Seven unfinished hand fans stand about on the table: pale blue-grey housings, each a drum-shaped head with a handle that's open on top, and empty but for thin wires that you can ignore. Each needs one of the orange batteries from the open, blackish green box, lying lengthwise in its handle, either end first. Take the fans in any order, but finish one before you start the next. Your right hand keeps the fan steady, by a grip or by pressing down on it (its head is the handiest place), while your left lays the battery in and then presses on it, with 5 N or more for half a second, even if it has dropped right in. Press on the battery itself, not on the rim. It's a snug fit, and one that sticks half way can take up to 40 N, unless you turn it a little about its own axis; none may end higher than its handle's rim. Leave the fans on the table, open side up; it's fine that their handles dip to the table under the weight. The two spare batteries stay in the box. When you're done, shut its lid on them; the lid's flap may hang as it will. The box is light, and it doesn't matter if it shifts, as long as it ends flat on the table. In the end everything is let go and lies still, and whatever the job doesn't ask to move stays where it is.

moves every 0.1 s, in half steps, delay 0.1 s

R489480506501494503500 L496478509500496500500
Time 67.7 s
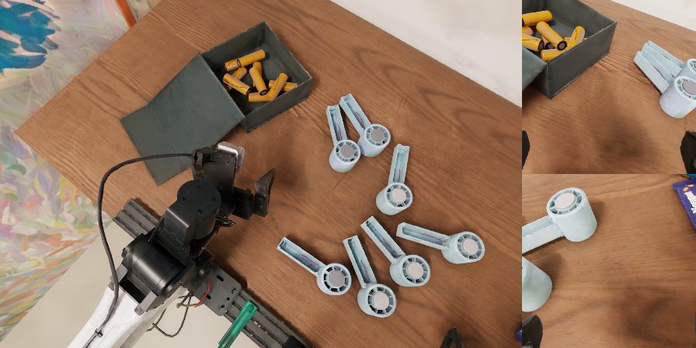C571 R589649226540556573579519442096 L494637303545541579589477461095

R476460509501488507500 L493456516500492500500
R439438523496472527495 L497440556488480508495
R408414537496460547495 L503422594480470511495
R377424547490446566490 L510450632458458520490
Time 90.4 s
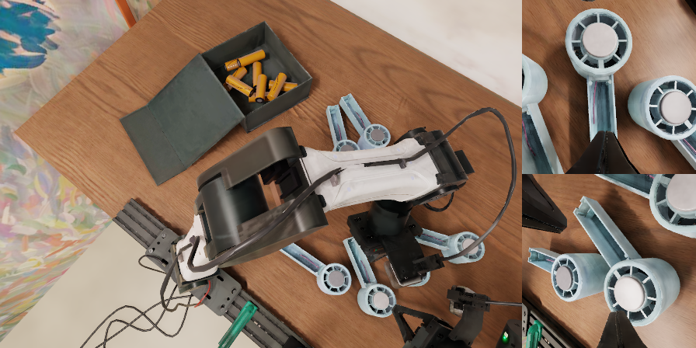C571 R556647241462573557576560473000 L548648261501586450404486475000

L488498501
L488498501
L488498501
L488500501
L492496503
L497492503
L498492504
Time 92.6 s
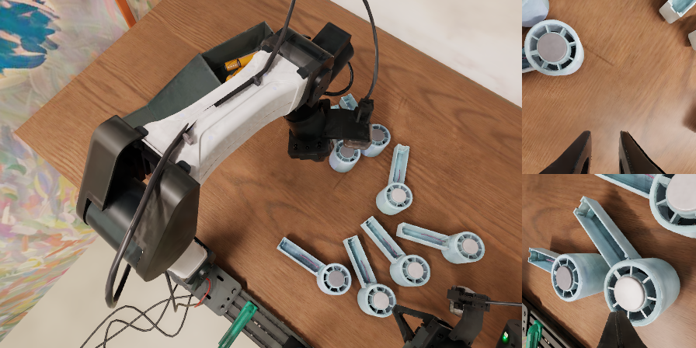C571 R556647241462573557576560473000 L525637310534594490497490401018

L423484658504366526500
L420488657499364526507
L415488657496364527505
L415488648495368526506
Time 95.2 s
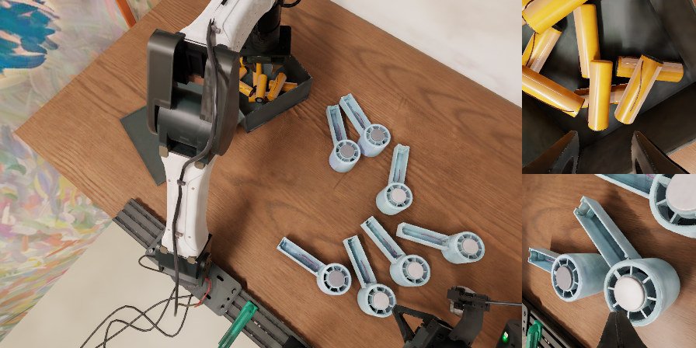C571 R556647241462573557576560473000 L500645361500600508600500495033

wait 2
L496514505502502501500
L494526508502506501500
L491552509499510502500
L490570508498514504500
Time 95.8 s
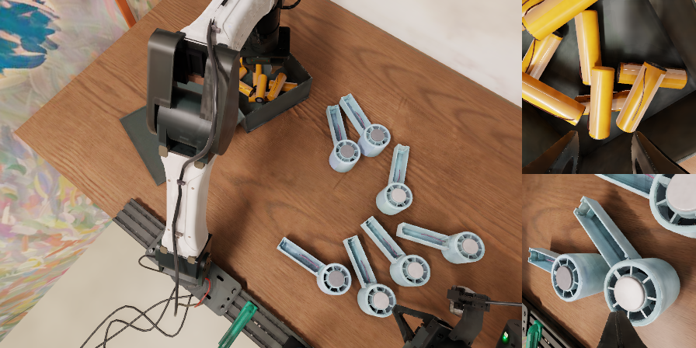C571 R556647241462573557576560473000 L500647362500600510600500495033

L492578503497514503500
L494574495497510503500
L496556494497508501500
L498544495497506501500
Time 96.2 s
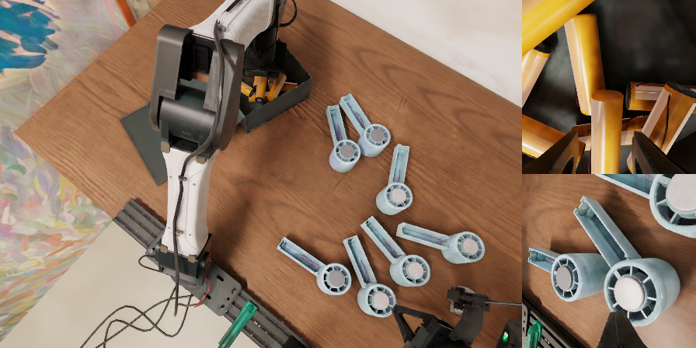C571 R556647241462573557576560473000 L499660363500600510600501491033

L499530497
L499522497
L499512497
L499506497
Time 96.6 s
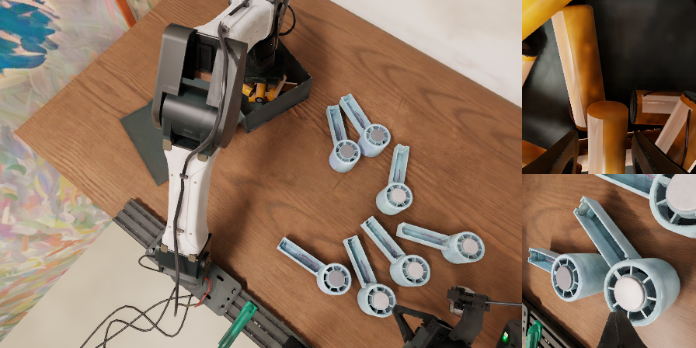C571 R556647241462573557576560473000 L498664363500600509599501490033

L499504497500504500492
L499504497500502500492
L499504497500502500484
L500502500500502500484
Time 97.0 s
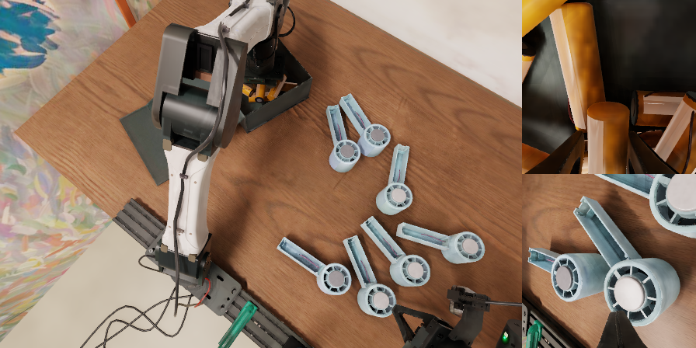C571 R556647241462573557576560473000 L498665363499600509599502490024

L503502499500504500487
L503502497499504497492
L503502497499504497492
L505480502503504497492
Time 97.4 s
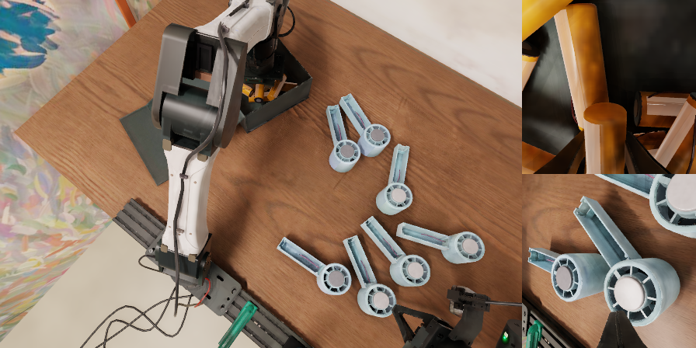C571 R556647241462573557576560473000 L498665363499600509599502490021

L507460508506504496490
L507436510506504496490
L509410513509504495490
L511404520514504493490
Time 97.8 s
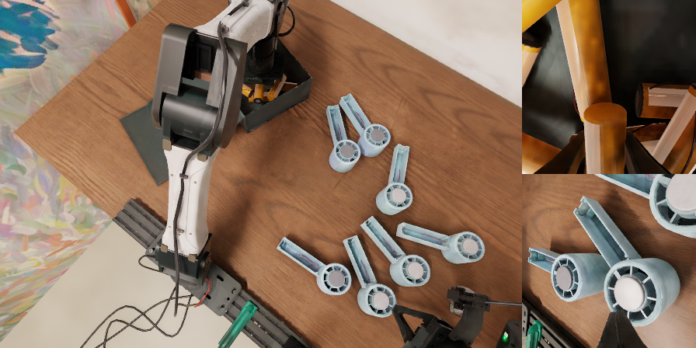C571 R556647241462573557576560473000 L498663362498600506599503490021

L512410523516504494490
L510426518514504493490
L510434518516504494490
L509442515514504493490
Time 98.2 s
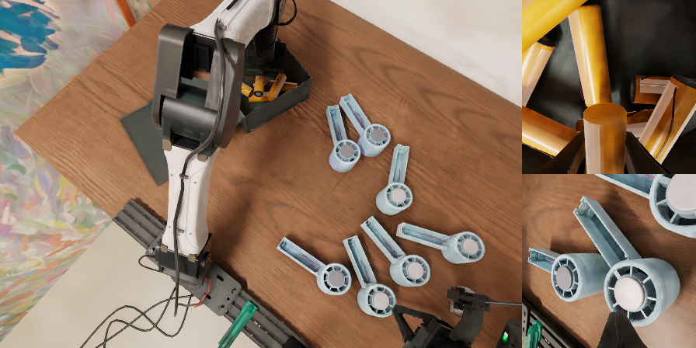C571 R556647241462573557576560473000 L498658363498600506599503490021

L509444515514502493490
L509444515514502493490
L509444515514502493490
L509444515514504493490
L509444515514504493490
L509444515514502493490
L509444515514502493490
L509444515514502493490
L509444515514504493490
L509444515514504493490
L509450513513502495490
L507458510511502496490
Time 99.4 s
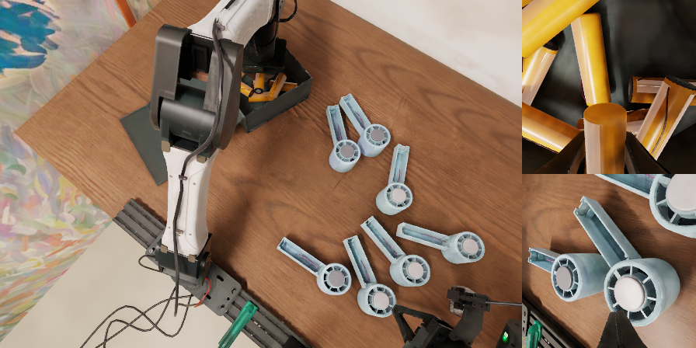C571 R556647241462573557576560473000 L498656363499600509599502490021

L507464508509502495490
L507464508509502495490
L507464508509502495490
L507464508509502495490
L507464508509502495490
L506468507509502495490
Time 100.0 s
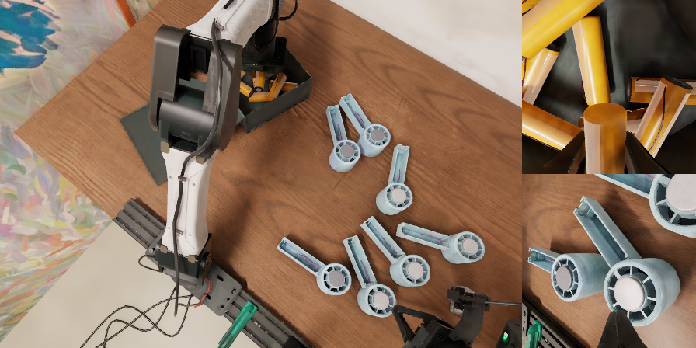C571 R556647241462573557576560473000 L498654364499600510599502490021

L505480504505502498490
L502494501
hold
L503504499
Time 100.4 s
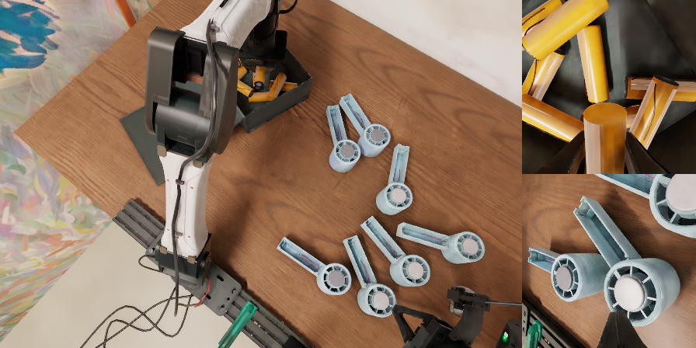C571 R556647241462573557576560473000 L498650364500599513599501489021

L503506499
L503506499
L503506499
L503506499
L503506499
L503506499
L503506499
L502492495497504501490
L502478492496506500490
L523460460496528498490
L545450430499548497490
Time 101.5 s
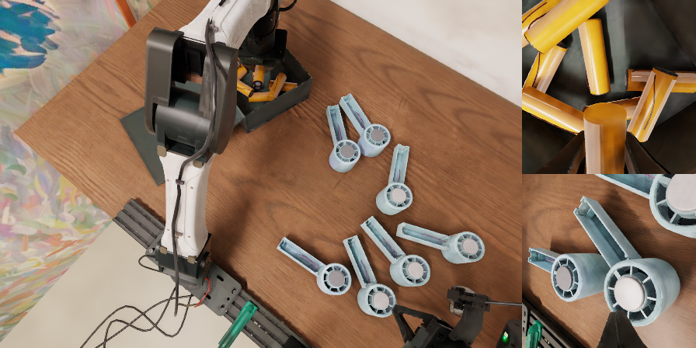C571 R556647241462573557576560473000 L498648363500599511599502487021

L568456384503582493490
L587472348508608488490
L584492336508622486490
L575504336506626487490
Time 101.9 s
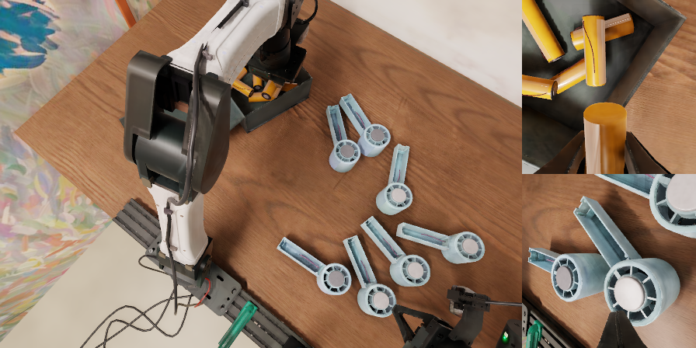C571 R556647241462573557576560473000 L508640346508599515586500450021

L569510340504628486490
L570510341505630485490
L572510337501630483490
L571510335499630482490
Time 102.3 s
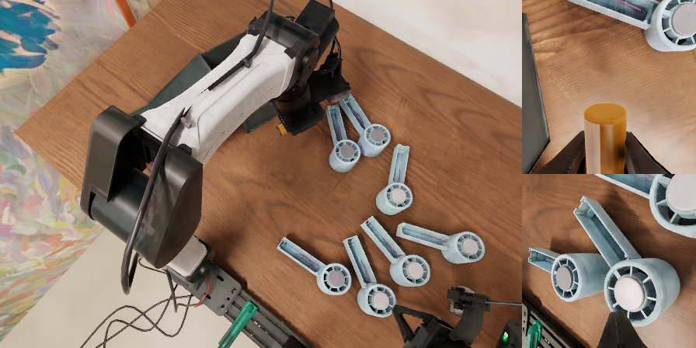C571 R556647241462573557576560473000 L519638322523597509538500408021

L571510335496628480490
L567510333493628481490
L568510331489628482490
L568508331488628483490
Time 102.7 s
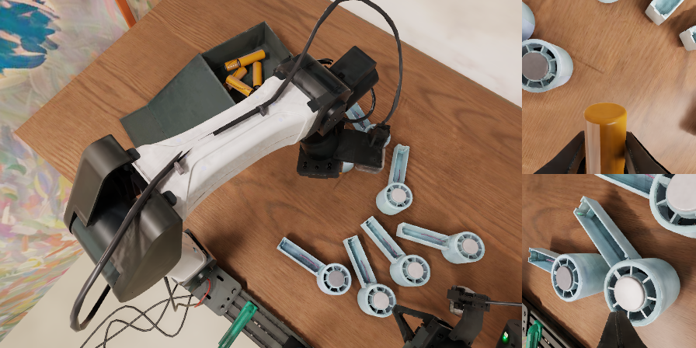C571 R556647241462573557576560473000 L531637298531595491473500404021

L566510341485622484490
L567510353484614486490
L559522375483598488490
L551534389482586492490
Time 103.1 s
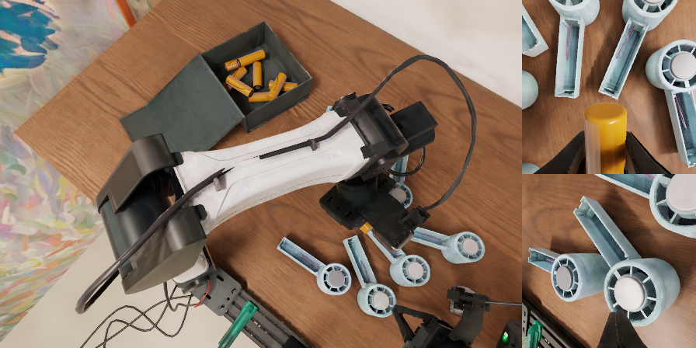C571 R556647241462573557576560473000 L542637274524592469421500439021

L530552424485558495490
L515562452488534497490
L504554473489516499490
L489554475488510508490
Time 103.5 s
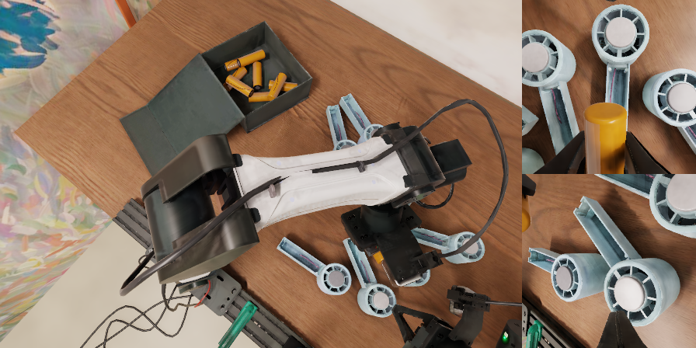C571 R556647241462573557576560473000 L548642264518590461407504464021

L487546476489506510490
L488536477490504508490
L488530477490504508490
L488528479490502508490
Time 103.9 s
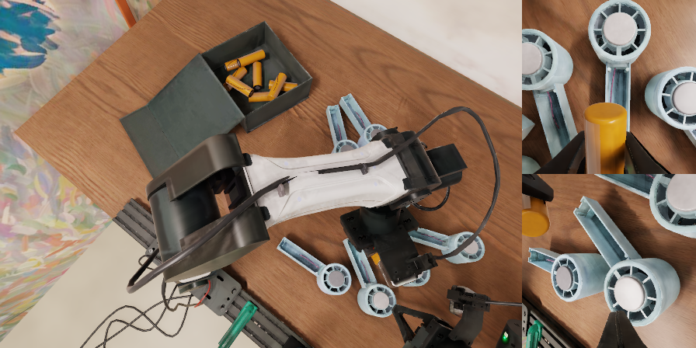C571 R556647241462573557576560473000 L549645264518590460406504466021

L486528478490502508490
L486528478490502508490
L488528479490502508490
L488526479490502508490
L488526479490502508490
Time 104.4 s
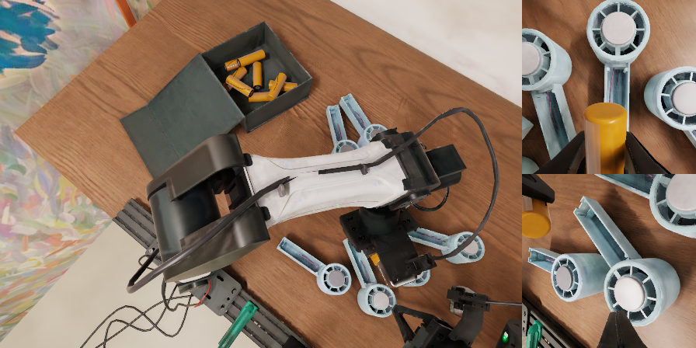C571 R556647241462573557576560473000 L548645264517590460406503466021

L488526479490502508490
L488526479490502508490
L488526479490502508490
L490522482490502507490
L497514488494502504490
L499506493
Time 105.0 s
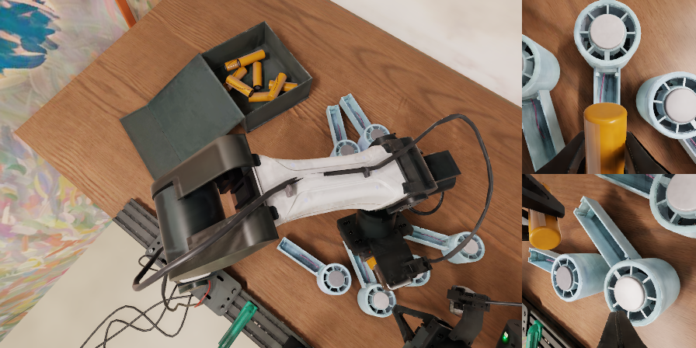C571 R556647241462573557576560473000 L547648262514589457406499467021

L500504496
L499504497
L499504497
L499504497
L499504497
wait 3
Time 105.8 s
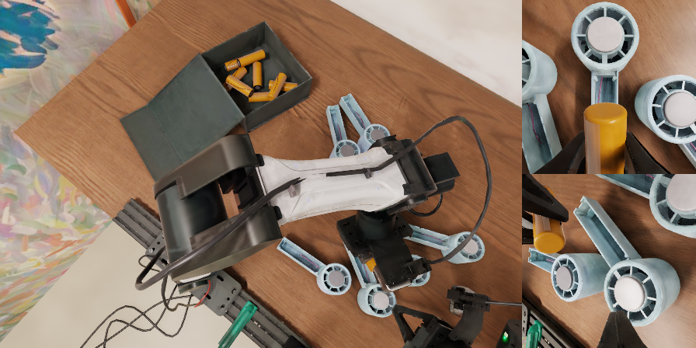C571 R556647241462573557576560473000 L547649261514589456405499468021

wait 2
R495508506 L502508495
R488514512 L507516490499498502490
R487536509 L507528485
R490558502491502500500 L506536487498494504490
R496560494488504501500 L502536492498494505490
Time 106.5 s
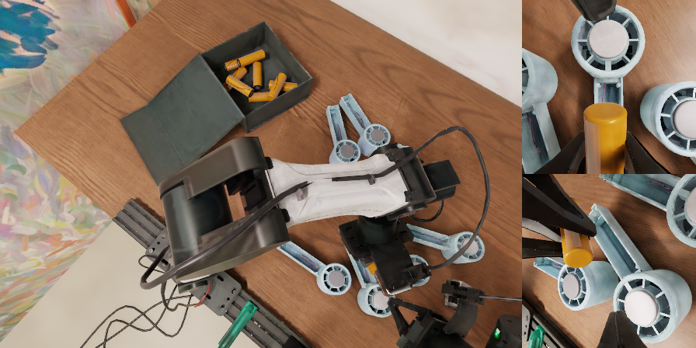C571 R554648244461571559576561477000 L548652260514589456405500469021

R498552490491504500500 L498534495499494506490
R503544484487504499500 L499528497500494504490
R506542477484506497500 L498524499500496504490
R508542473482506496500 L497520501
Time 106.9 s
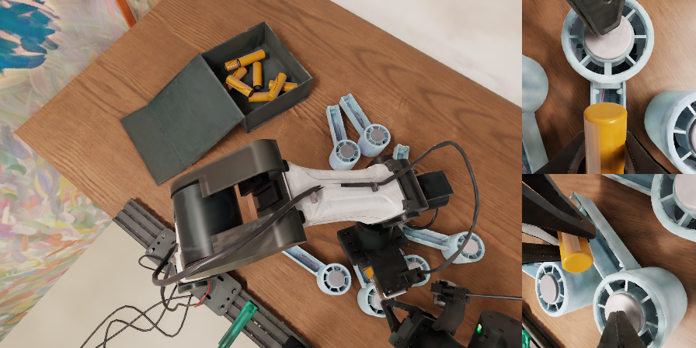C571 R554655244462573557576560474000 L549658259514589456405499468021

R509542471481506494500 L499518502
R508544468480506495500 L499512502
R509548467478506495500 L499508502
R509546467480506495500 L499504502
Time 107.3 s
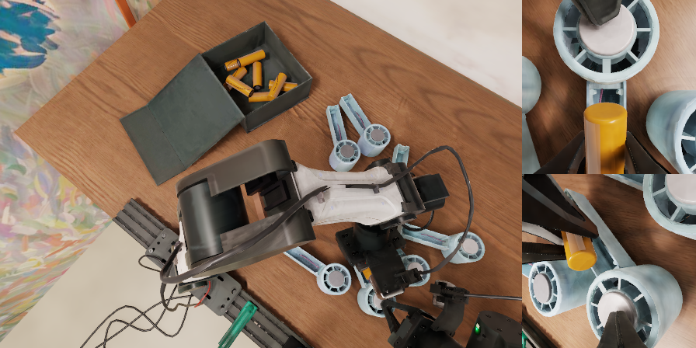C571 R554655243462573556576560473000 L548660258513589456405498468021

R509546467480506495500 L498504504
R509546467478506495500 L498502504499496502514
R509548467478506495500 L498502504499496502511
R509548467479506493500 L505482504501496498506
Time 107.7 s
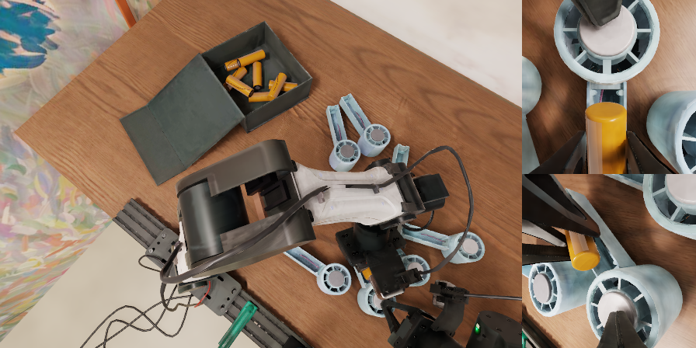C571 R554655243462573556576560473000 L548660258513588455405498468028

R510546467481506494500 L510460507502496495500
R510548467479506493500 L512452508502496495500
R509550465478506495500 L517446510504496491500
R509548465478506495500 L524450511506496487492
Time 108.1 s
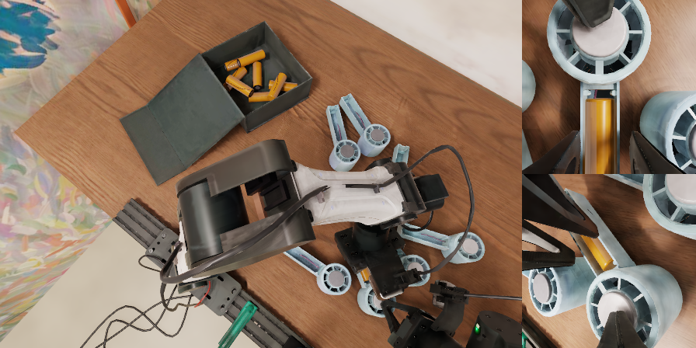C571 R554655243462573556576560473000 L548659258512588455405496468031

R509548465479506493500 L522456510505496489492
R509548465479508493500 L514482508503496493484
R509550465478508495500 L506502505502496496486
R509550465478508495500 L500514504502496501489
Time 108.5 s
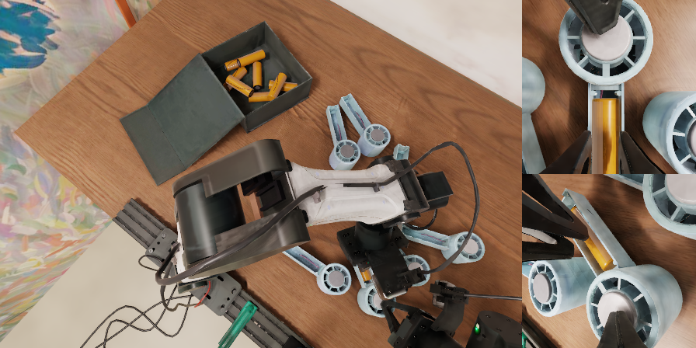C571 R554655243462573556576560473000 L549658258513588455405498468013

R510552463478506495500 L494526504501496503492
R510552463477506494500 L494528504500496504496
R510552463477506494500 L495526502500496504500
R510550463479506493500 L491524505503496508500
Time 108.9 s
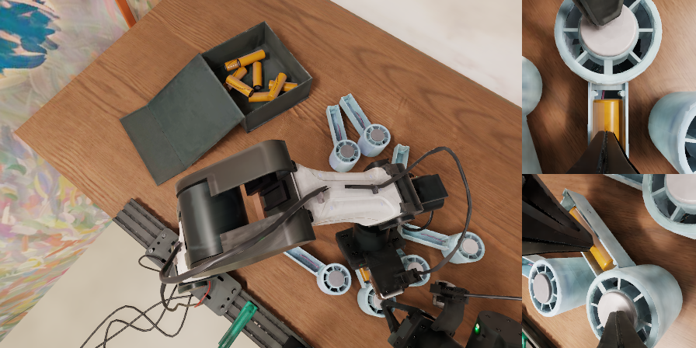C571 R554655243462573556576560473000 L549661258514588455405499468000

R510550463479508493500 L487524509505496509500
R510552463479508493500 L478536514509496515500
R511554461477508494500 L468550518513496519500
R511554461477506494500 L459560523515496525500
R511554461477506494500 L448572527519496531500
R511554461477506492500 L441578528520496533500
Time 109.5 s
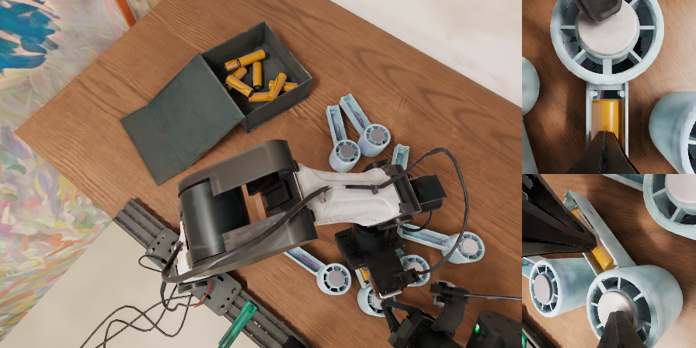C571 R554655244462573557576560473000 L549662258514588455405499468000

R511552461477506492500 L433586531523496537500
R512554459475508493500 L436582530523496537500
R511558457475508493500 L438580529523498537500
R511558457473508492500 L438578529523498537500
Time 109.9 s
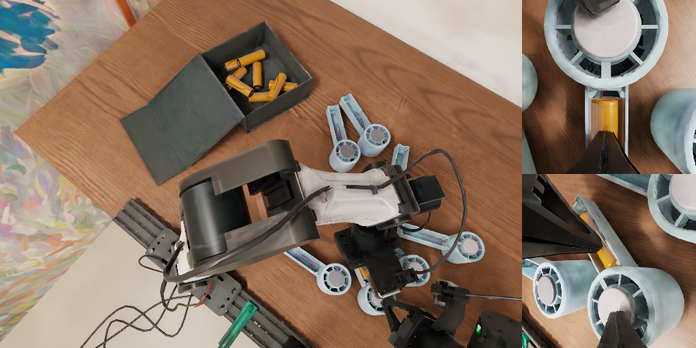C571 R554655244462572558576560474000 L548663259514589456405499468000

R511560457473508492500 L436578530523498537500
R508542468480504495500 L455556521516496527500
R504524482488502497500 L474536514510496518500
R500510491494500499500 L484520506504496511500
R496498498499498502500 L496502500498496504500
R496502498 L495504502500496504500
R500504496 L495506502500496504500
R498506495 L495506502500496504500
R498506495 L495506502499496506500
R498506495 L495506502500496504500
R498506495 L495506502500496504500
R498506495 L495506502500496504500
R498506495 L495506502500496504500
R498506495 L495506502499496506500
R498506495 L495506502500496504500
R500506496 L495506502500496504500
R500506496 L495506502500496504500
R499504497 L495506502500496504500
R506480496501500498500 L498484514501494503505
R514456498505502498500 L504460526503490499500
R493418497499500506500 L501418540503488497500
R471382502496498514500 L505380553508488493500
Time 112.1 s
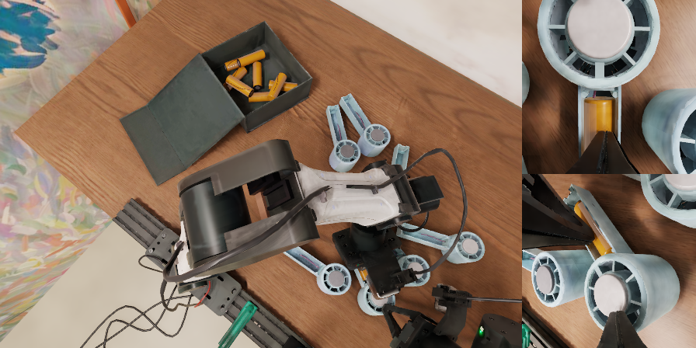C571 R554653241461575553575559470000 L546662259511589455406495468000

R430378523484498530500 L491360586516486485514
R398394535471500544500 L472362610522484486507
R404464546467504542500 L442400636527480493500
R424520551469510534500 L430436648532480497500
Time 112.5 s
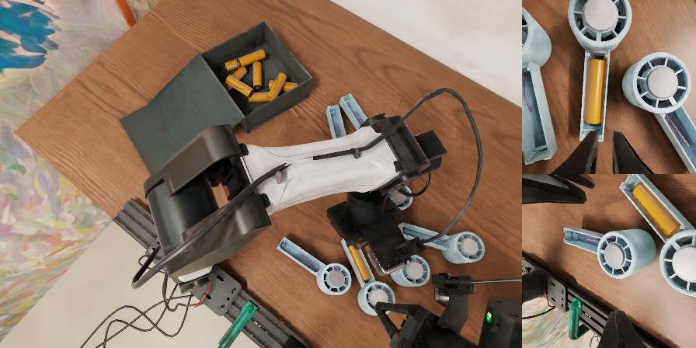C571 R543637244450575543568565467000 L541644269513589457409494459007

R452544546482510520500 L417462653534480502507
R471548540488510512500 L412472655535482505507
R485538524492506507500 L409474656534482507508
R489536510492504503500 L407476655531482510505
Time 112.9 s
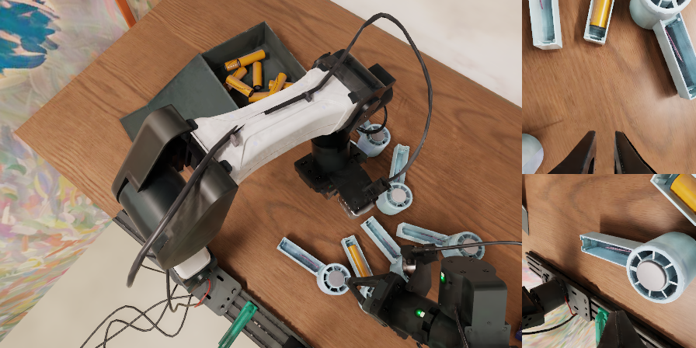C571 R536643253444573539560569459000 L528640292516593468416495445012

R493522501 L405478655529482513506
R496514498 L404484652527482517505
R499510497 L401488650525482518507
R499510497 L399486649524482520505
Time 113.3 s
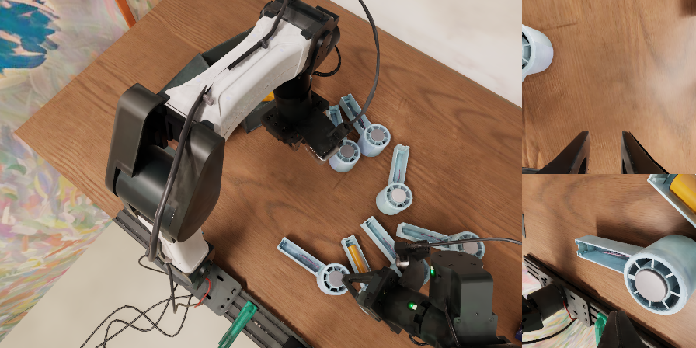C571 R535645254443573538559568457000 L514638315516597480425499434021

R499510497 L399484649521482521506
R498510499 L397484649520480523500
R498510499 L398486642520480523506
R499510497 L399488634520480524500
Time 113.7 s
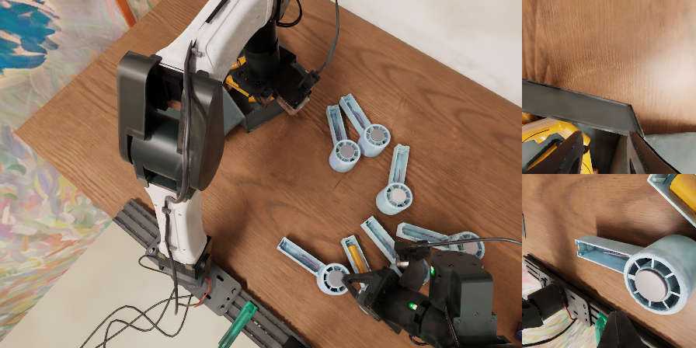C571 R535645254443573538559568457000 L501637339511599490434499425028

R499510497 L412500616516482523505
R499510497 L422512603512484521500
R499510497 L441526572510488518500
R499510497 L456534548507492514500
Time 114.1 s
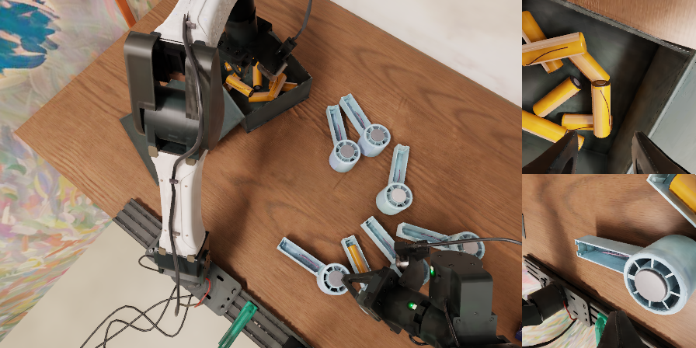C571 R535645253443573538559568457000 L490640357505600496441499419034

R499510497 L469526530506496511500
R501508498 L474520519504496511500
R500504500 L474514510502496510500
L472510505500496509500
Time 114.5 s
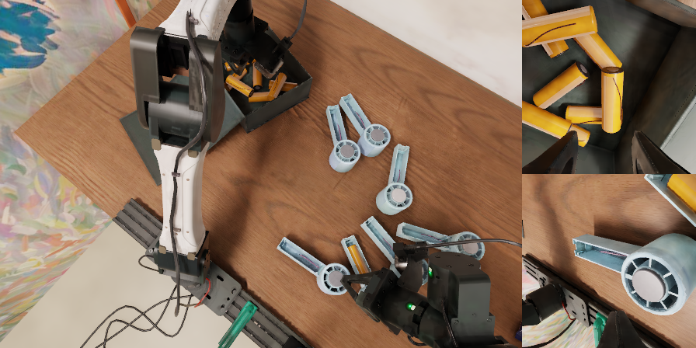C571 R535646253443573538559568457000 L489644361503600499442501419034

L472506503500496509500
L473504505500496509500
L473502505500496509500
L473502505500496509500
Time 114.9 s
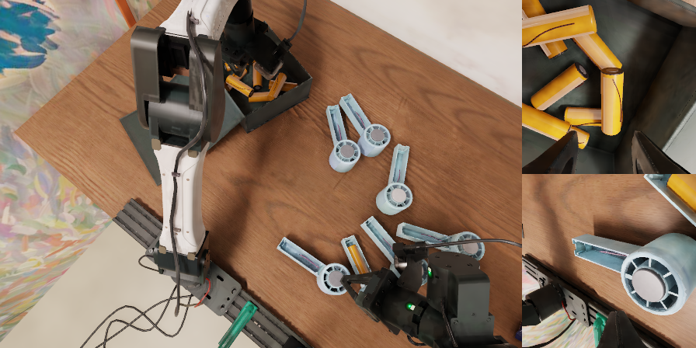C571 R535646253443573538559568457000 L489645361503600498442500419034

L473502505500496509500
L473502505500496509500
L473502505500496509500
L478500505501496507500
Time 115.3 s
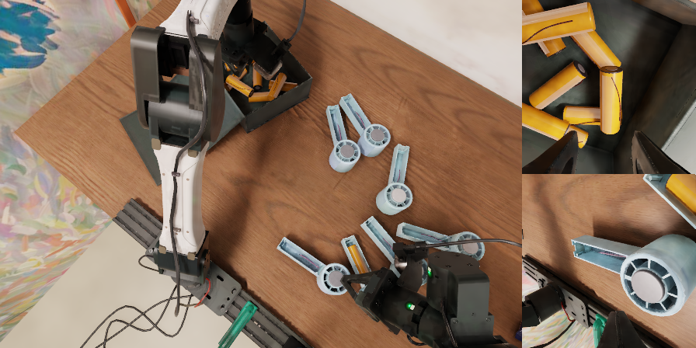C571 R535646253444573538559568457000 L488645361502600498442500418034

L484498506502498505500
L493496506
L497496503
L498496504
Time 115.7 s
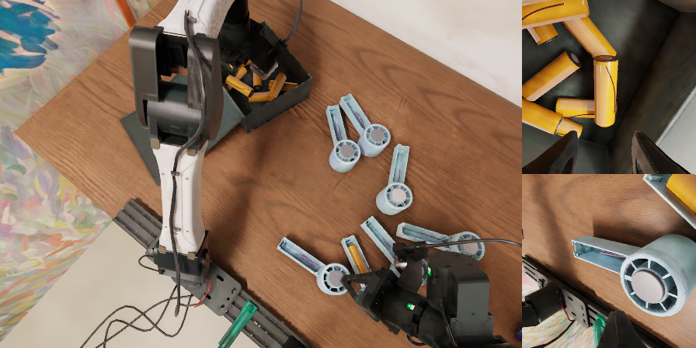C571 R535646253444573538559568457000 L486646361500600498443498418034

L498496504
L498496504
L498494504
L498496504
L498496504
L498494504
L498494504
L498496504
L500500504504500500500
L503506503507502499500
L515530496506506501500
L525544489504510500500
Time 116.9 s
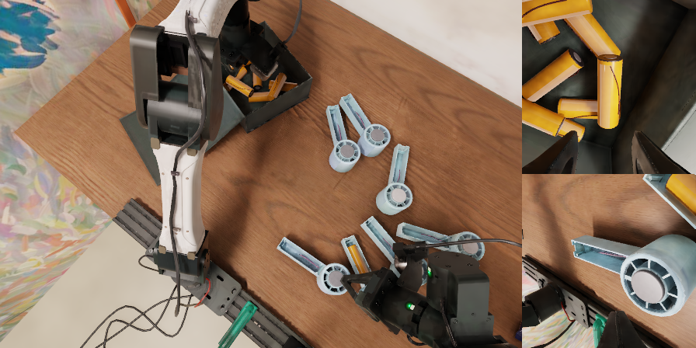C571 R535646253444573538559568457000 L486648362500600500443499418034

L524548487502508501500
L526548486500508500500
L518540489
L511538490
